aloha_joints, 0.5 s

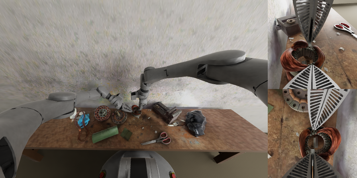R joints 50 -23 -112 -95 47 -55 40, 531 -26 98, 12 8 -99, 99 8 13, 4. L joints -18 34 100 -41 -53 -23 -73, 537 58 65, -12 -78 -61, -99 15 0, 0. Base. Camera 41 26 638, 84 1 -54, 1 -100 0
[-0.316, 0.599, 1.738, -0.723, -0.924, -0.397, -1.272, 0.00, 0.866, -0.404, -1.963, -1.661, 0.816, -0.965, 0.692, 0.03, 0.000, 0.000, 0.000]

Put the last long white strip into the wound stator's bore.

[-0.316, 0.599, 1.738, -0.723, -0.924, -0.397, -1.272, 0.00, 0.824, -0.326, -1.959, -1.558, 0.803, -0.946, 0.701, 0.01, 0.000, 0.000, -0.001]
